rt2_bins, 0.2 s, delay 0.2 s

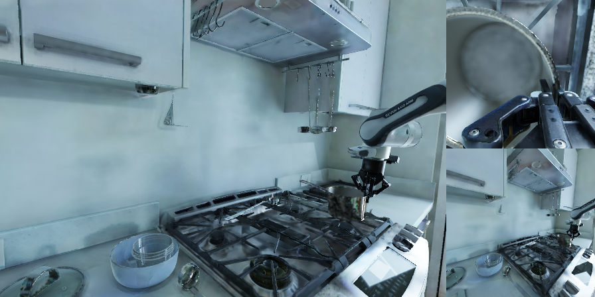R 547 -117 138, 8 0 -100, -93 -35 -8, 7. Camera -55 714 401, 93 -35 -10, -35 -94 3

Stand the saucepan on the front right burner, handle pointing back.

0 128 128 128 129 128 127 255
